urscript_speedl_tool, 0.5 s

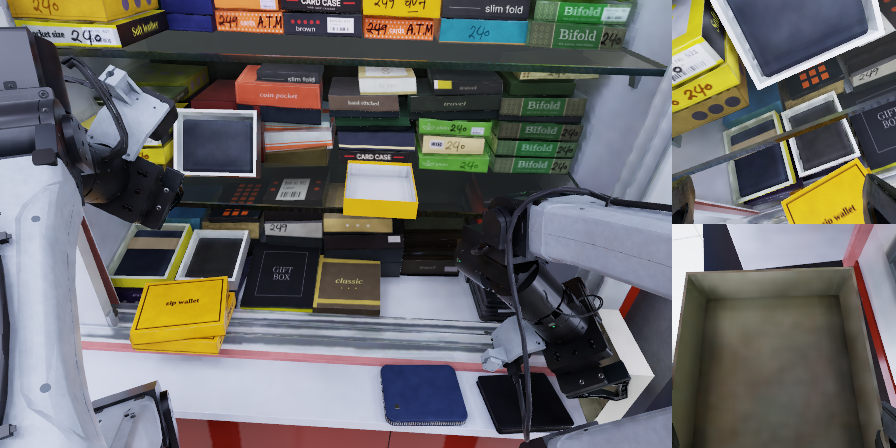R 333 416 342, 73 68 -1, 10 -9 99, 92. L -229 244 457, 4 52 85, 91 33 -24, 83. Camera 538, 1 55 83, 100 -2 0

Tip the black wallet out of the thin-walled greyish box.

speedl(in_tool([0.012, 0.017, -0.082, 0.00, 0.61, 0.93]), a=5) # right
rq_move(31) # right
speedl(in_tool([0.044, 0.019, 0.071, 0.09, 0.03, 1.13]), a=5) # left
rq_move(96) # left
